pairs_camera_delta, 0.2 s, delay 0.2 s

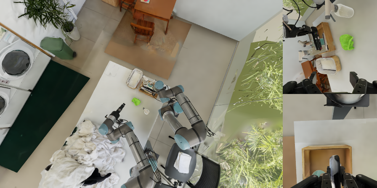R 147 -33 1444, -2 15 99, -44 89 -15, 22. L -176 114 1243, 36 -51 78, -52 58 62, 74. Camera 1551, 0 -15 -99

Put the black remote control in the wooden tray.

R: position x=+4 y=-1 z=+1 rotation rx=+0.1 ry=+0.8 rz=-0.3 grip=-22 | L: position x=+0 y=+0 z=+0 grip=+1
